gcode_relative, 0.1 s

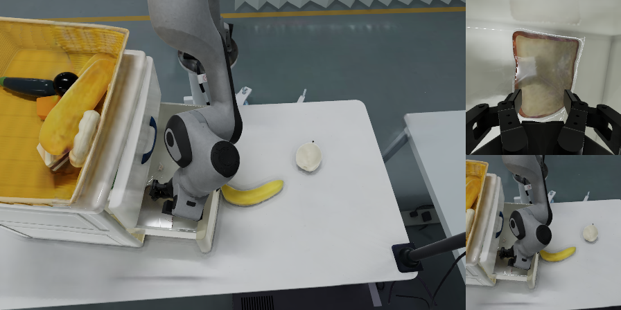R 644 -15 69, 0 -52 -86, 2 -86 52, 54. Camera 909 195 865, -47 -5 -88, -11 99 1

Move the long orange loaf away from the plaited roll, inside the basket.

G4 P0
